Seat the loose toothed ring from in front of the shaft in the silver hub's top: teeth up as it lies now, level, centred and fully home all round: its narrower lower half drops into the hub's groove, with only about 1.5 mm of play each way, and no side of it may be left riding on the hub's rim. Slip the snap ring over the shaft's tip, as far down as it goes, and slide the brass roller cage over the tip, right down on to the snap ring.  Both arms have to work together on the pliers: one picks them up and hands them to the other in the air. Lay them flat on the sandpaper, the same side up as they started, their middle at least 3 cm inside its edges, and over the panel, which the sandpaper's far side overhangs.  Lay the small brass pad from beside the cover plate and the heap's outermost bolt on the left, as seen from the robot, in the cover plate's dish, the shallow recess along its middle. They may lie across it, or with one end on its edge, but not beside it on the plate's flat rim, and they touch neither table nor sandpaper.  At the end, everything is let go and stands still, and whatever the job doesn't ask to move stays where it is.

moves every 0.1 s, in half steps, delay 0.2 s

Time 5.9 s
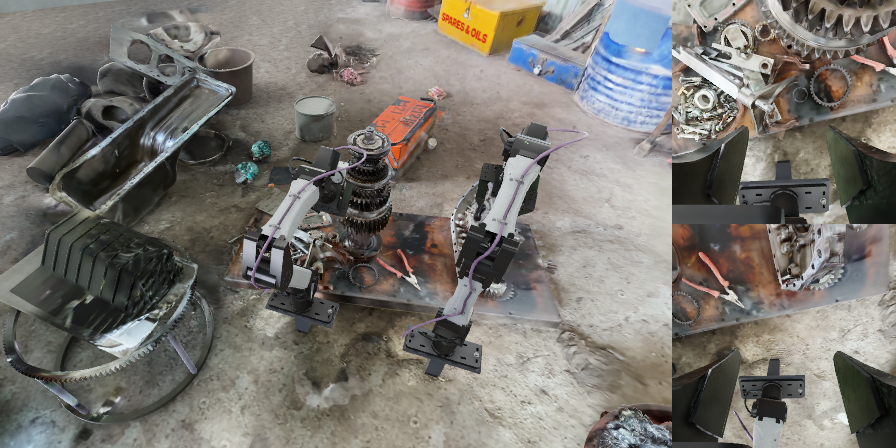C546 R613672432514588546594503465087 L501702457522579557593501463066

L534520514526488490488
L541522518525488488488
L553542508525492488493
L537524511522490489500
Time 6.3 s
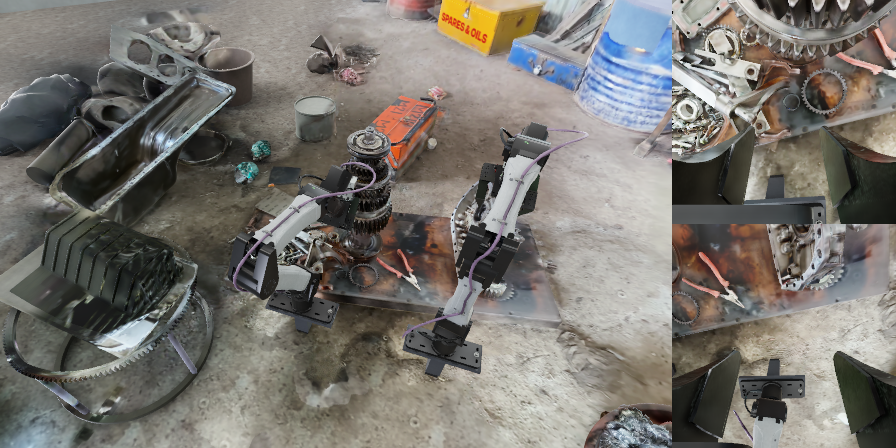C546 R613672432514588546594503465087 L507711454524576561592502461054

L539520517525488486488
L546518519527488485488
L556538512525490486493
L540524514521490487500
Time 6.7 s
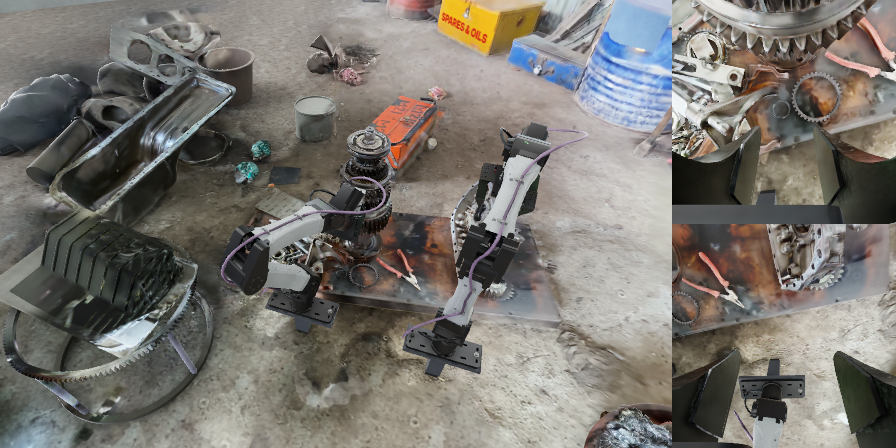C546 R613672432514588546594503465087 L513720452526572564591503459042

L541524518522488484491
L548524518524488482491
L560540510524492484494
L547524515520490485500
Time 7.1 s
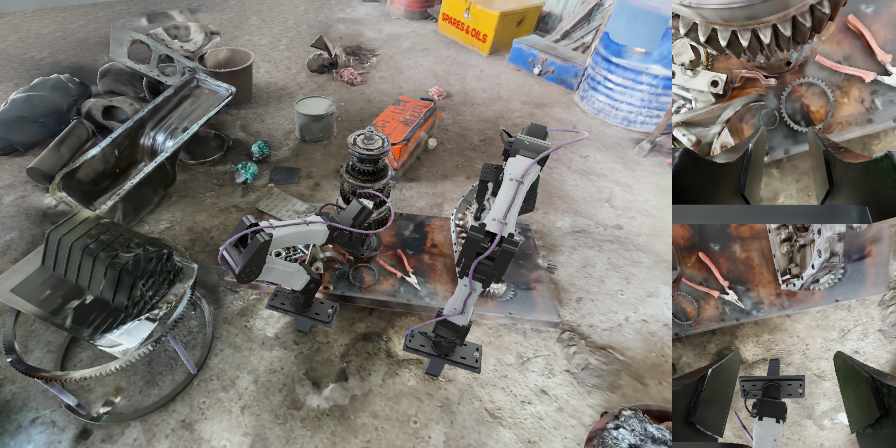C546 R613672432514588546594503465087 L520729450528568568591504458034

L550518518521488481500
L559516519524488478500
L562532512521492481500
L561540508521492481500
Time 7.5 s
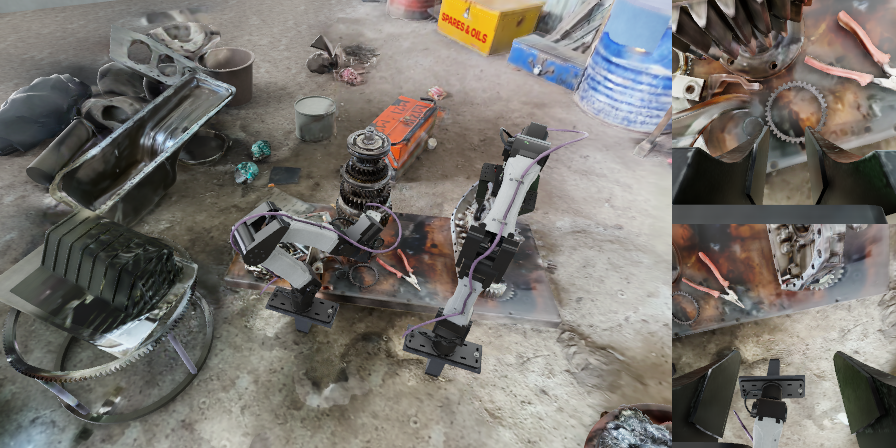C546 R613672432514588546594503465087 L527738449529565571590506458034

L561530514522492476500
L559522515521492474500
L546502519519490475500
L538496519517490476500
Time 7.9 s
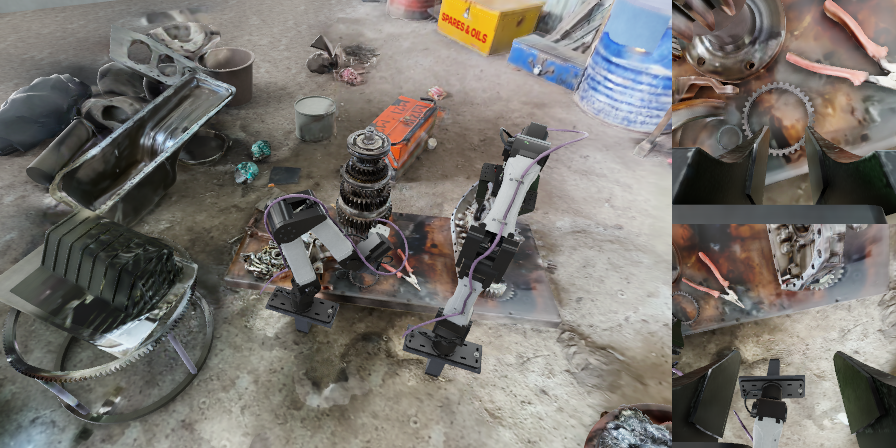C546 R613672432514588546594503465087 L534751447530561573590508456034

L526498517514490479500
L516510512510492486500
L509510510509492489500
L509506510509494489500
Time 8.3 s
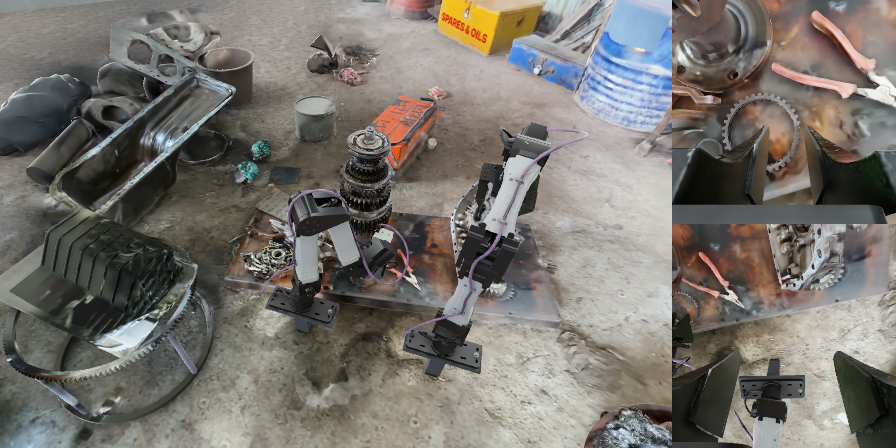C546 R613672432514588546594503465087 L537754448532557575590505457034

L509504510509494489500
L507504508508494491500
L507504508508494491500
L506504506508494491500
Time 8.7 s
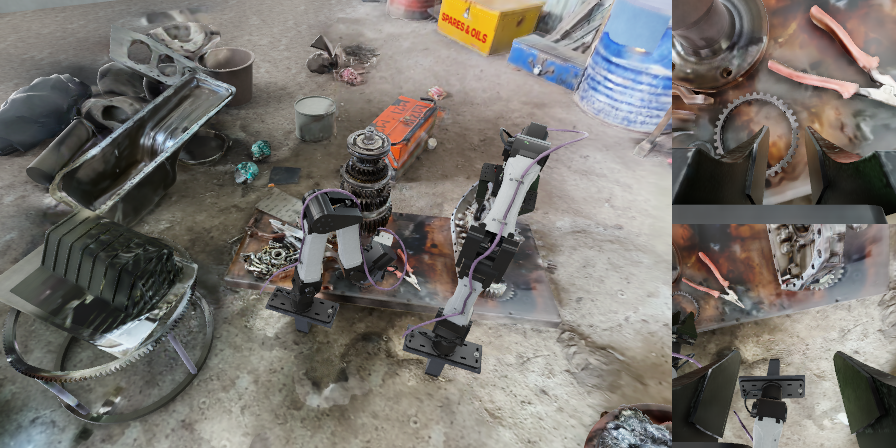C546 R613672432514588546594503465087 L538757448533556576590504457034

L504500507508494491500
L502494506506494494500
L501488508506494494500
L498490507506494494500
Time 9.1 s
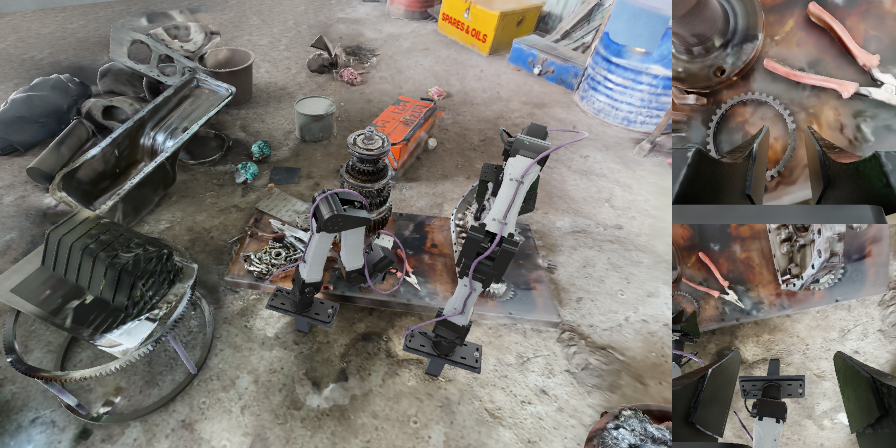C546 R613672432514588546594503465087 L539759448534556576590503457034

L498490507506494494500
L498490507507494496500
L497494505505494496500
L497496503
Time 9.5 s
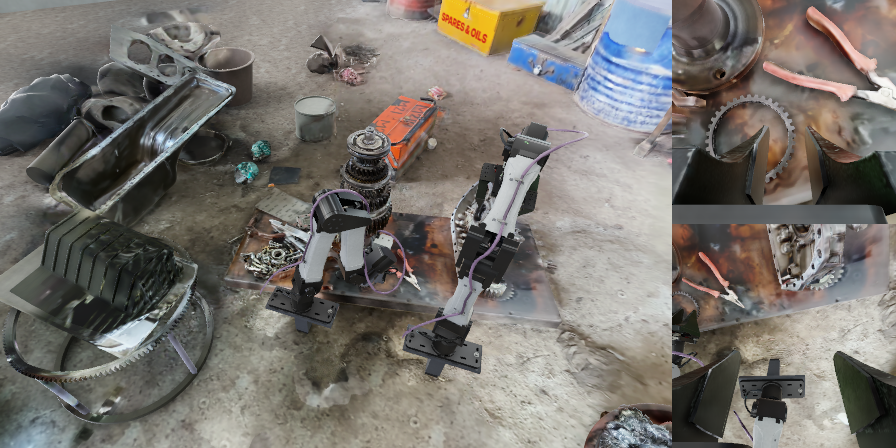C546 R613672432514588546594503465087 L539758449534554577591502458034

hold
hold
hold
hold
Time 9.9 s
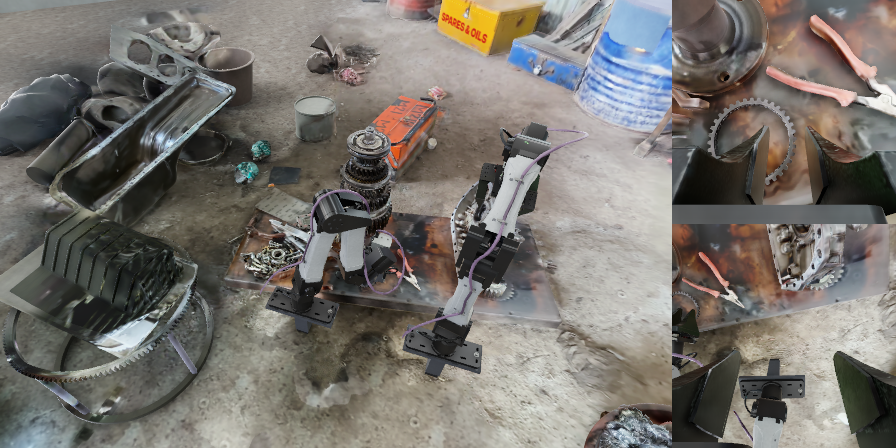C546 R613672432514588546594503465087 L539757449533552579592502460034

hold
L505520494499500503493
L507534489499500503493
L510534491
L518522496
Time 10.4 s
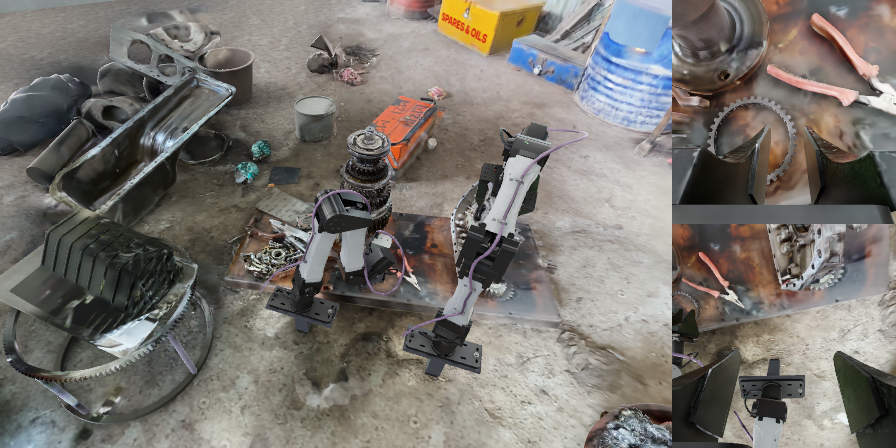C546 R613672432514588546594503465087 L537762448531555578591505460027

L525510505503498489500
L525510507503498489500
L527504506503500489500
L528500508503500489500
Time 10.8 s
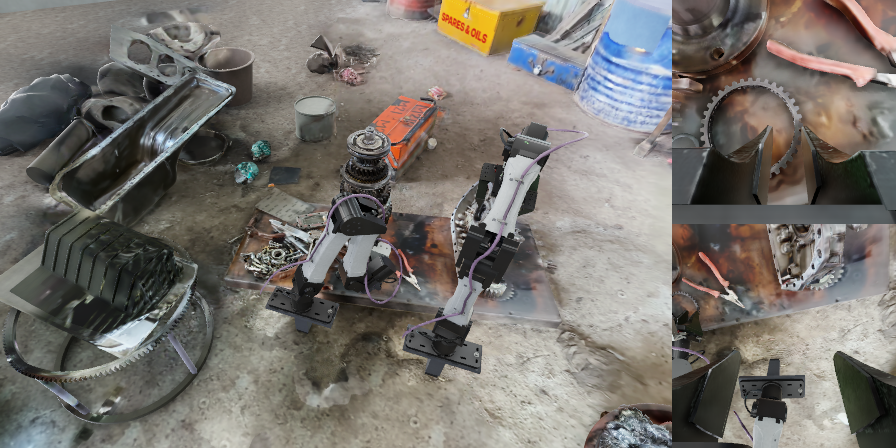C546 R613672432514588546594503465087 L536766447530555578591506460027

L528500508503500491500
L525506507503500491500
L523510505502500493500
L518514503
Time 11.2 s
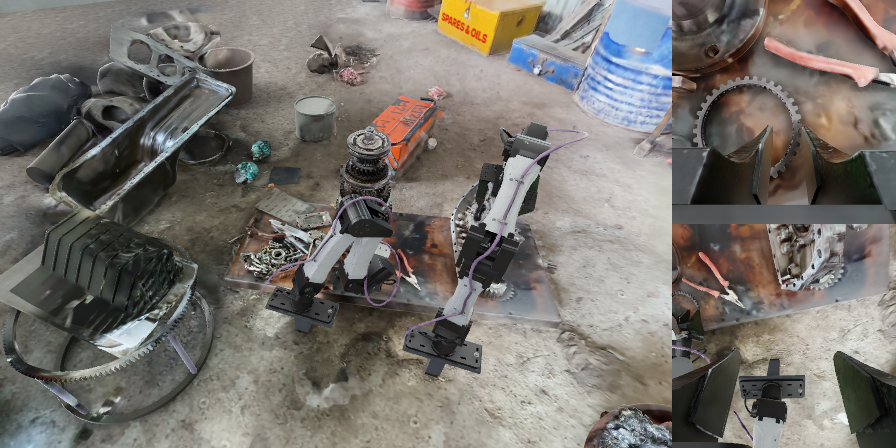C546 R613672432514588546594503465087 L538768447532553579592503461027

L515512501
L520502502
L522496503
L521498502
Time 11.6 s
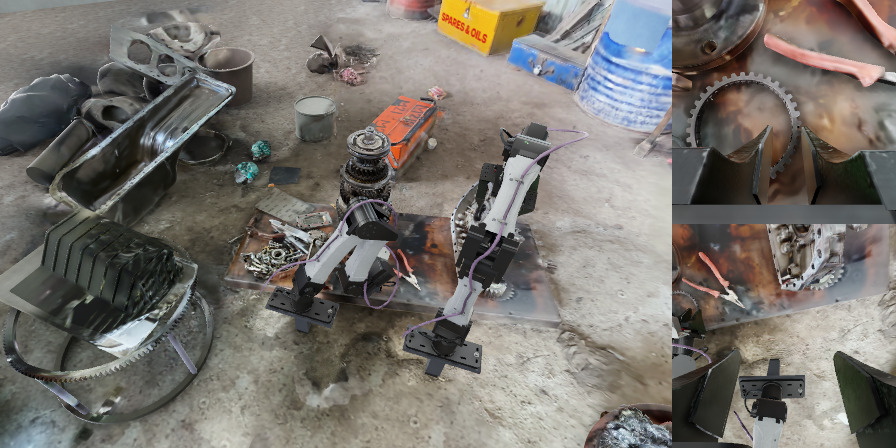C546 R613672432514588546594503465087 L537770447531553579592504461027

L520498502
L520498502
L515498501
L510500499
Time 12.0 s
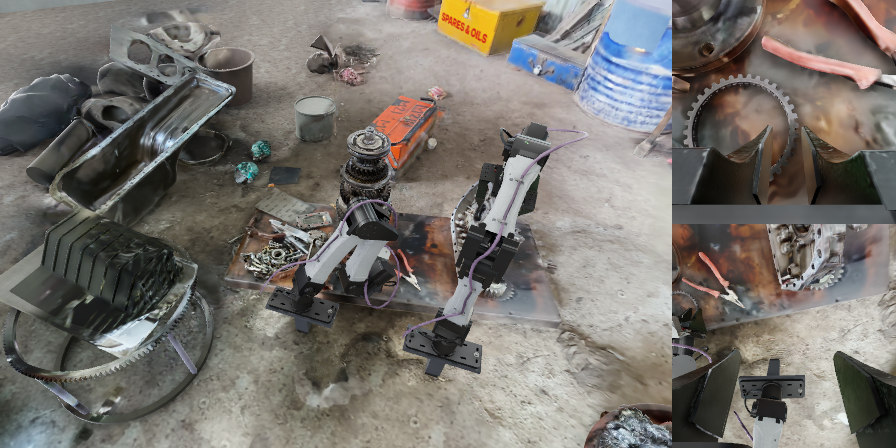C546 R613672432514588546594503465087 L539769448532552579592503461027

L504502499
hold
hold
hold
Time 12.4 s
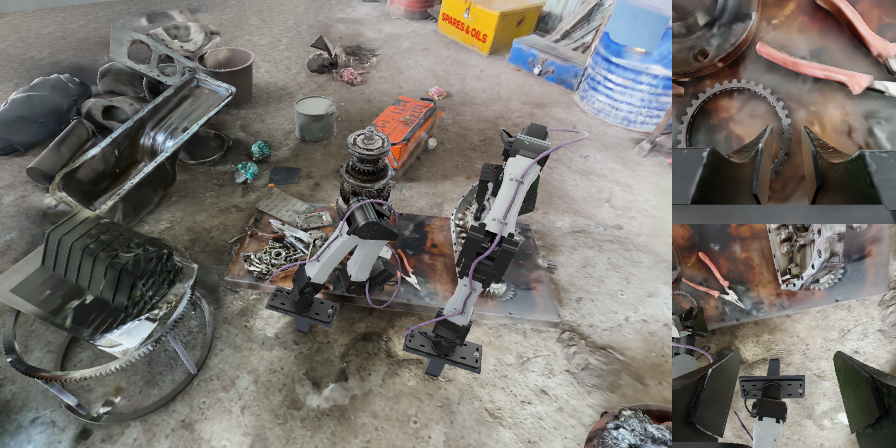C546 R613672432514588546594503465087 L540769448533552579592502461027

hold
hold
hold
hold
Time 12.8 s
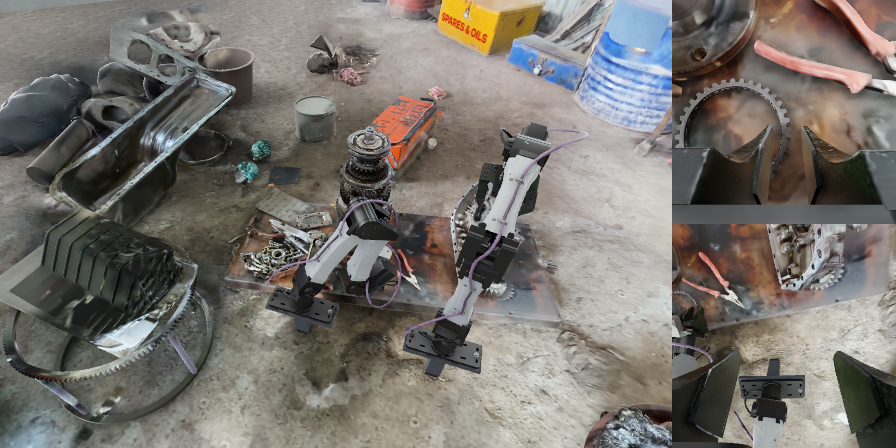C546 R613672432514588546594503465087 L540769448533552579592502460027

L500500500501500502473
L500500500501500502473
L498500501501500502487
L496502501501500502493
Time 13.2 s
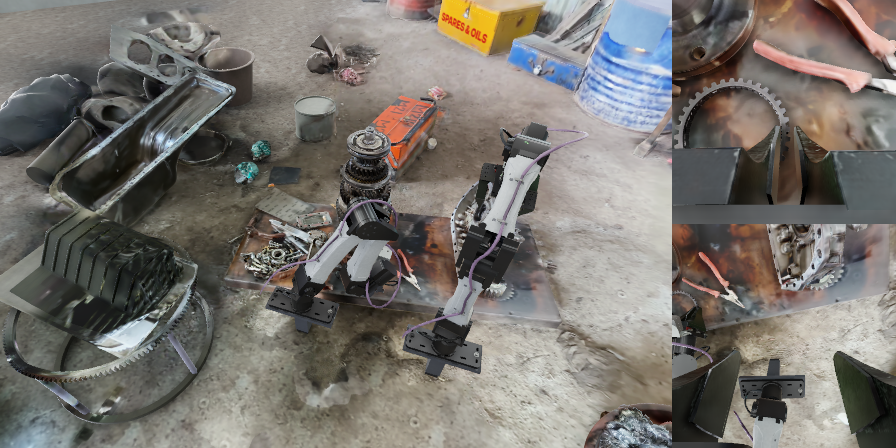C546 R613672432514588546594503465087 L540769448534552578592501460008

L496502501501500502493
L496500501501500502493
L496466499
L495432497
L494400487
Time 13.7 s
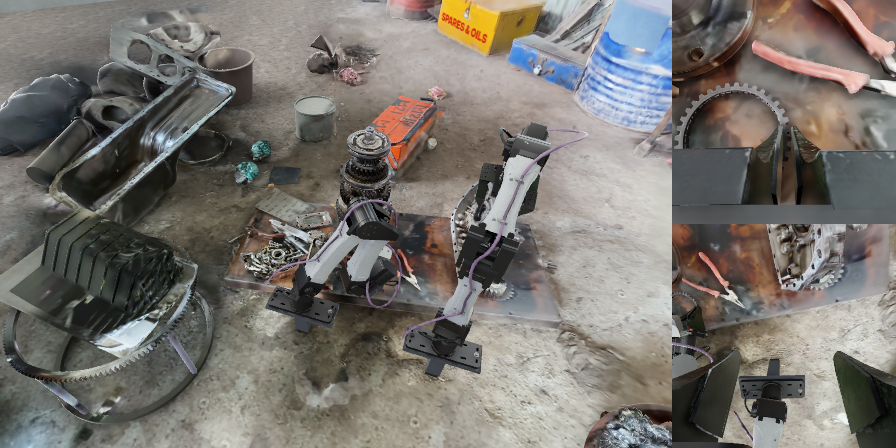C546 R613672432514588546594503465087 L540768448533552578592502460008

L486390477
L465410463497496511493
L447428460498492520493
L443426466498490521493
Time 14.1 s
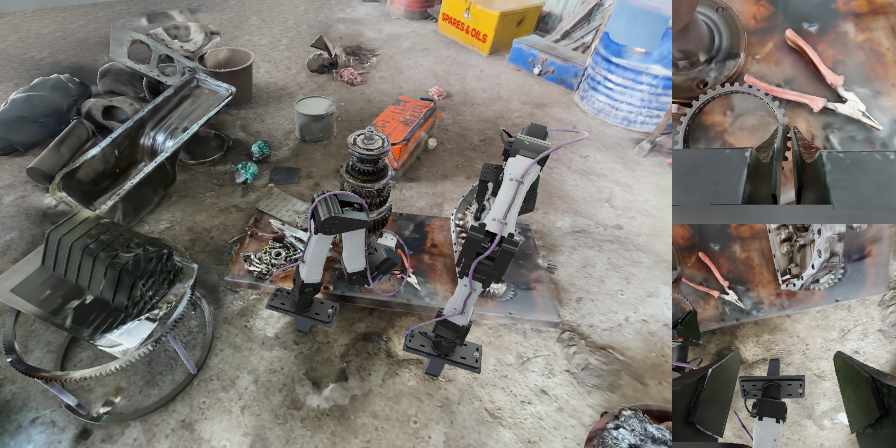C546 R613672432514588546594503465087 L544748444540549577590494457008

L452412473502488518493
L455390479504488513493
L454378481506488513493
L449370491506490513493
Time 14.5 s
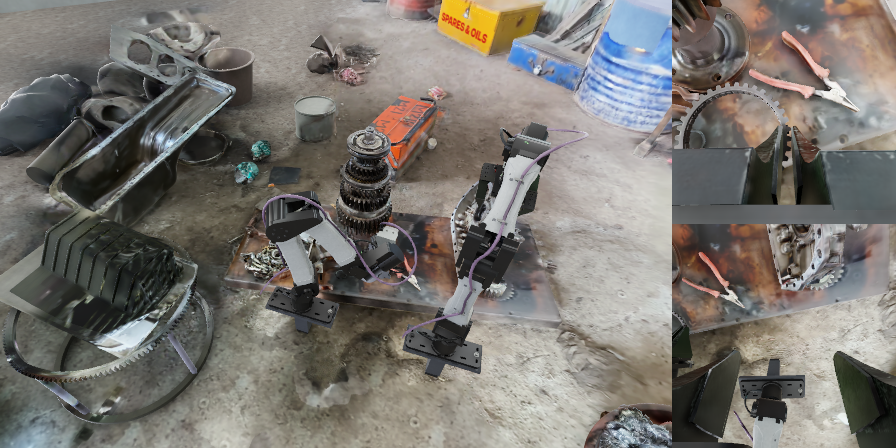C546 R613672432514588546594503465087 L543733438539551577590496457008

L448364500509490514493
L446362509509492514493
L449360512511494513493
L452358520510496512493
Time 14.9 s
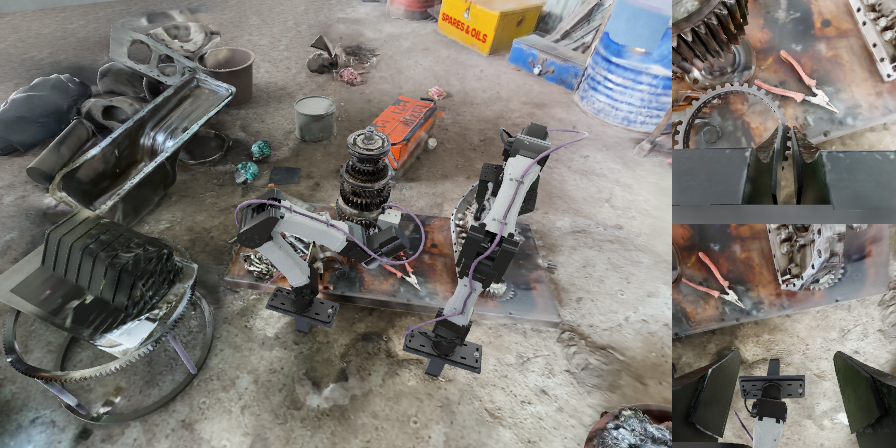C546 R613672432514588546594503465087 L541713436538551577591496458008

L453354523512498511493
L454352527512500511493
L453352532511500509493
L455356531509502510493
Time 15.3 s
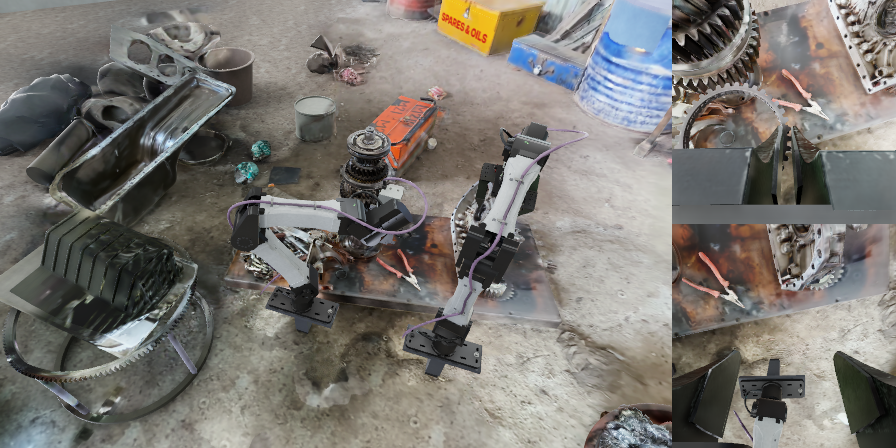C546 R613672432514588546594503465087 L540690438539548579590497458008

L460362527507506510493
L469368529506508513493
L472372532506510513493
L477376541504514513493
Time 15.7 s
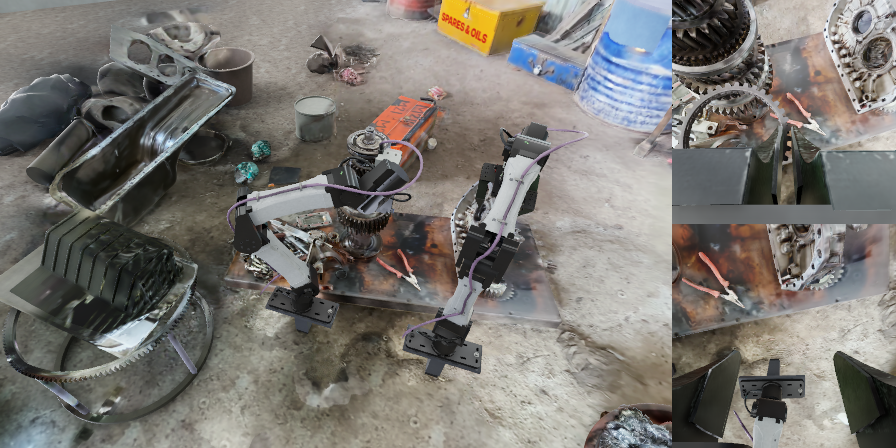C546 R613672432514588546594503465087 L537665443540544581591496458008

L480380548504516511493
L487392565504522511493
L496404575502526512493
L505432574499530511493
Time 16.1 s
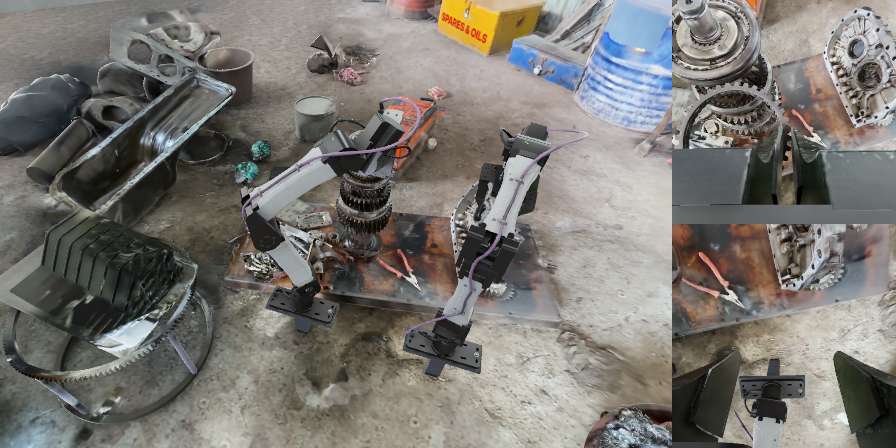C546 R613672432514588546594503465087 L535644454540542581590497457008

L515454567499534509493
L518472557499536509493
L516478531499530504493
L519490532499530503493
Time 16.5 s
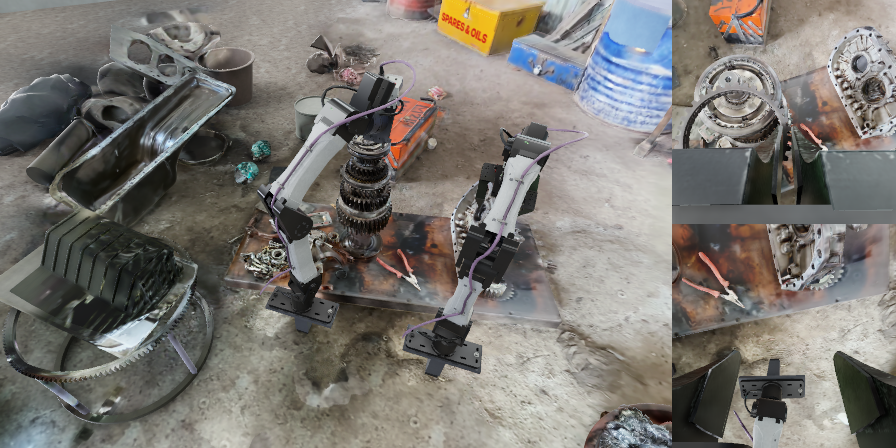C546 R613672432514588546594503465087 L535635470543545578587500451008

L517502539499528503493
L513504555499526503493
L514502544500522500493
L517508520502522499493
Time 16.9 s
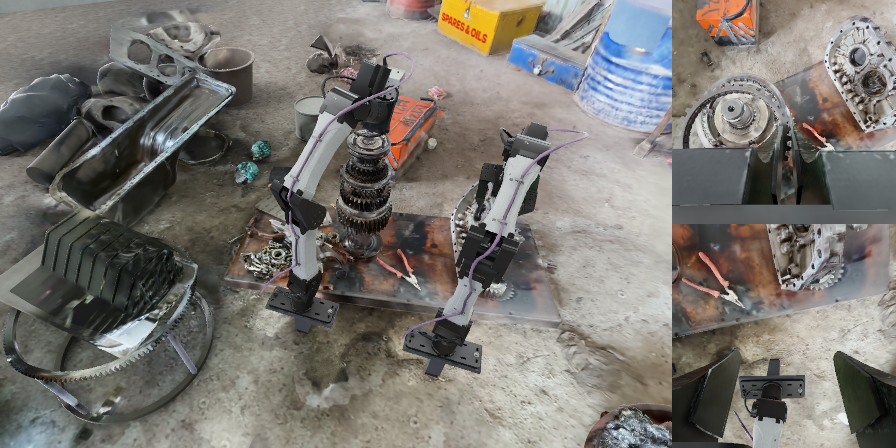C546 R613672432514588546594503465087 L537638481548551572583501444008

L510510499503518497493
L505510496503514497493
L502494499508510493493
L501472502515508489493
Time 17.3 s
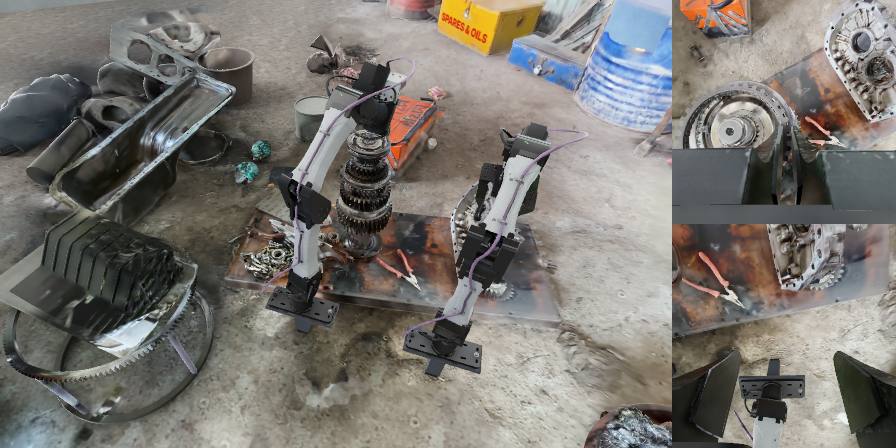C546 R613672432514588546594503465087 L538647483549559564579500439008

L500466500517508488493
L500464500517508488493
L501466502517508488493
L501470502515506489493
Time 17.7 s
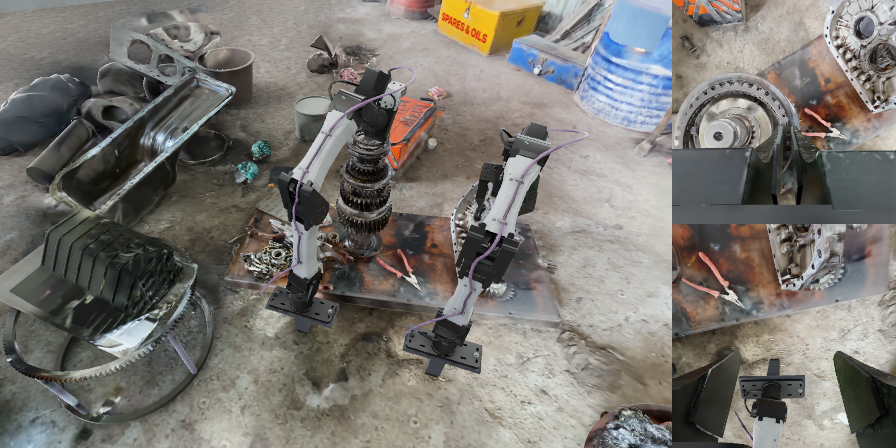C546 R613672432514588546594503465087 L539650483550560562578500437008

L501468502515506489493
L500466500515506489493
L501464497513506489493
L501464497513506489493
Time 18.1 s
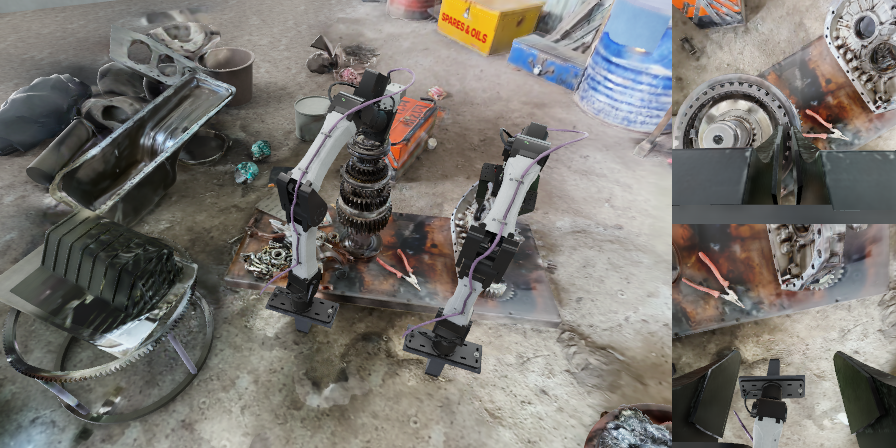C546 R613672432514588546594503465087 L539651484550559563578501437008

L501464496513506489493
L501464496513506489493
L501464496512504490493
L502470499510502491493
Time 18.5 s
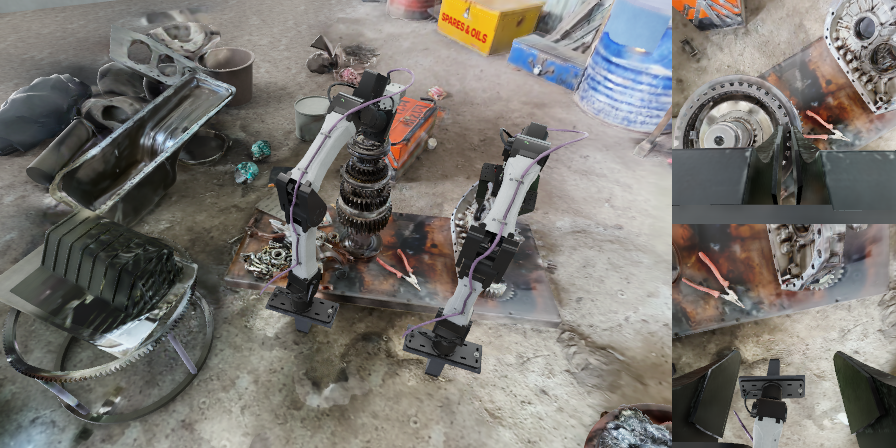C546 R613672432514588546594503465087 L539651484552558563577501436008

L501480502506502494493
L501492504
hold
hold
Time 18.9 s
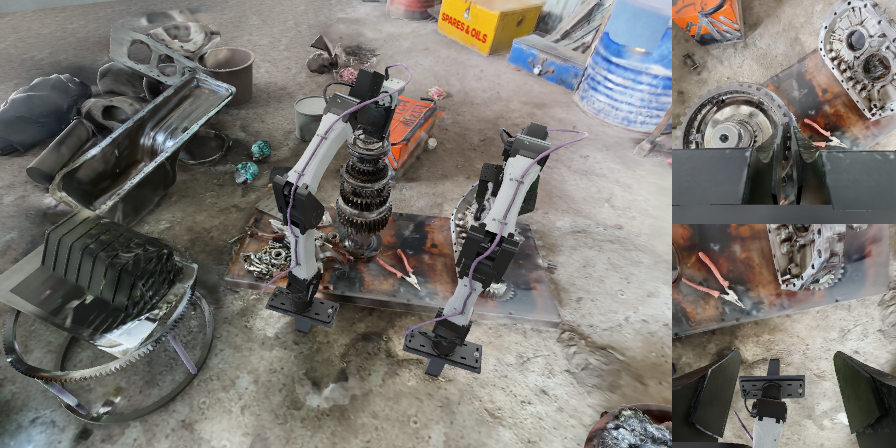C546 R613672432514588546594503465087 L539647484555553565576500435008

L500504500
L499504498
L499506498
L499506498
L500504500
L497500499
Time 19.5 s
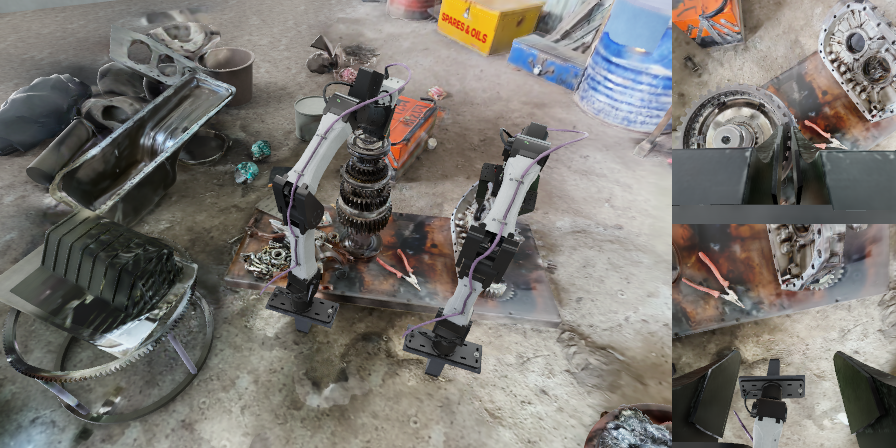C546 R613672432514588546594503465087 L539647484555553564576500435008

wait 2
L496506499
L494512500
L492512501
L495510504
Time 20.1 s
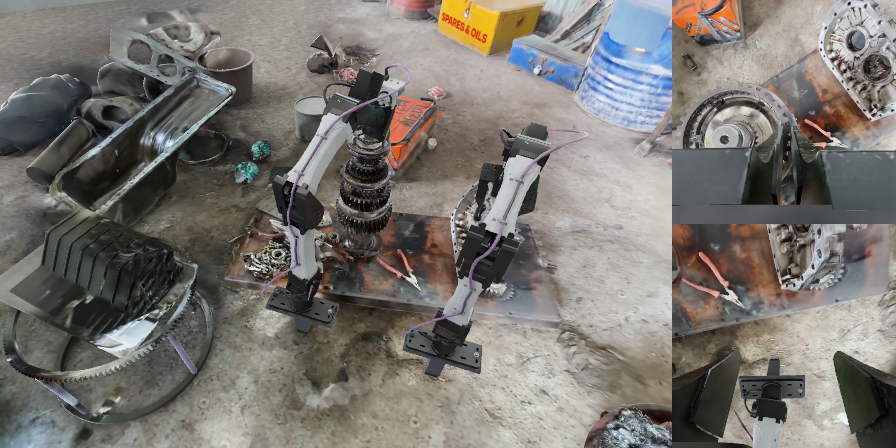C546 R613672432514588546594503465087 L538648483555554564576500435008

L500508506
L501506504
L502508506
L502508506
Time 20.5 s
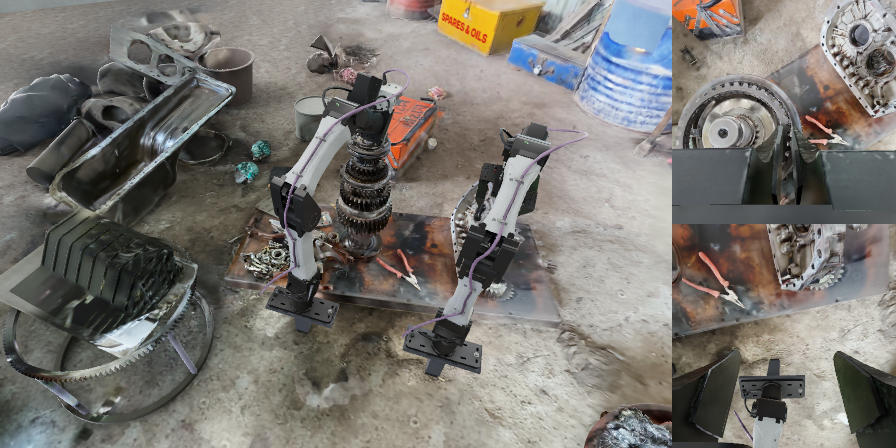C546 R613672432514588546594503465087 L537651483554555564576500435008

L501504504
L501498504
L503500503
L503500503
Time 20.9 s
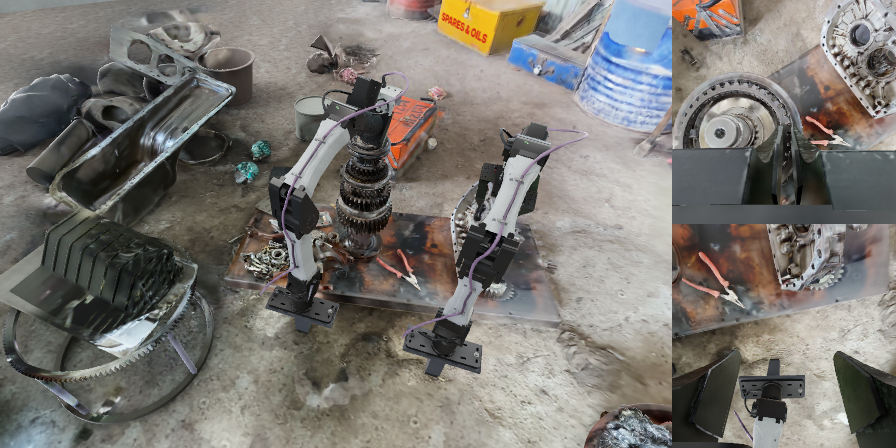C546 R613672432514588546594503465087 L537652483555554564576500435008

L501500504
hold
hold
hold
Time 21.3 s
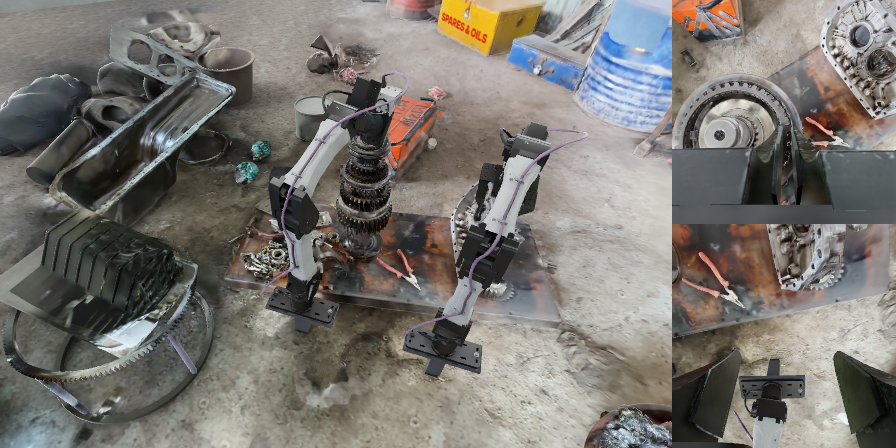C546 R613672432514588546594503465087 L538652484555553564576500435008

hold
L503500501
L503500503
L503500503
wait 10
L503500501500498500514
L503500501500498500508
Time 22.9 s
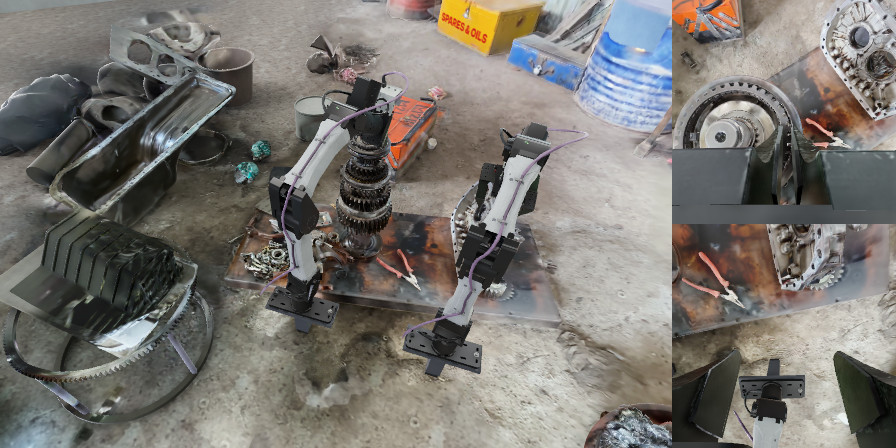C546 R613672432514588546594503465087 L538652484555553564576500435008

L503500501500498500505
hold
L498504501
L498504501
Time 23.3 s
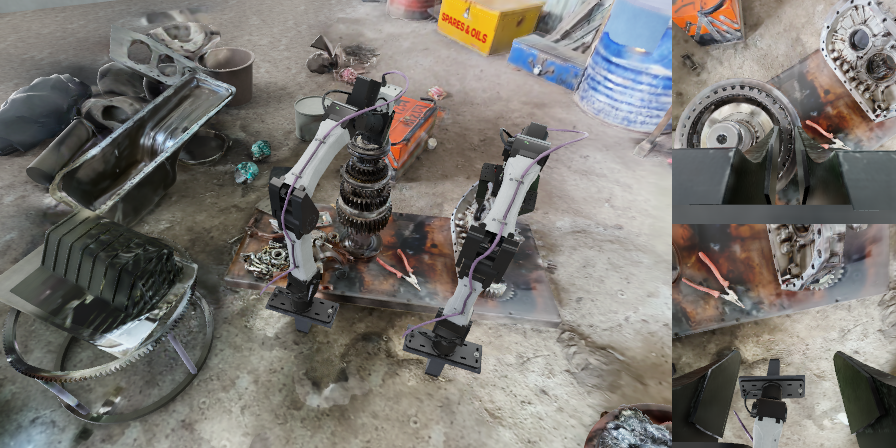C546 R613672432514588546594503465087 L538651484556552565576500435015

L498504501
L498506501
L497506499
L497506499
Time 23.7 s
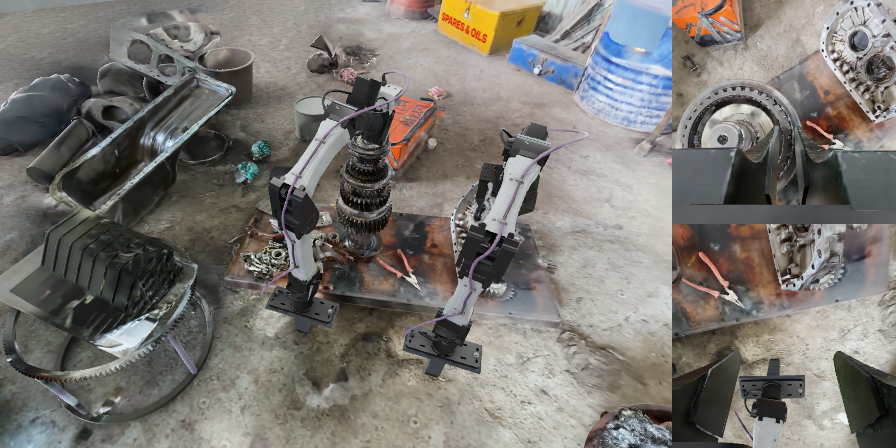C546 R613672432514588546594503465087 L538651485556552565576500435015

L497506499
L497506499
L497506499
L499506496
L499504496
L499506496
L499506496
L499506496
L499506496
L499504498
L499474498
L499442498
